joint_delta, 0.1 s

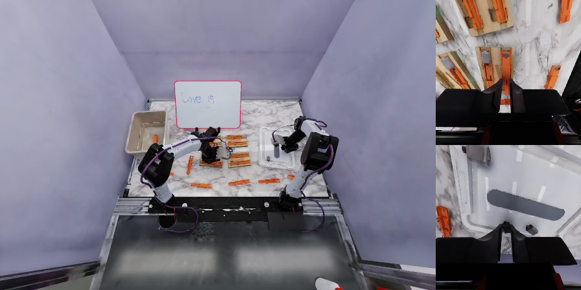R joints -15 108 74 -64 -15 -115, 313 -378 40, -5 28 -96, 99 14 -1, 21. L joints -38 99 65 -44 20 56, 243 79 49, -6 -38 -92, -99 12 1, 18. Camera -169 40 957, 49 0 -87, -1 -100 0

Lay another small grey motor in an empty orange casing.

R500496508489500500479 L504502483515505508482
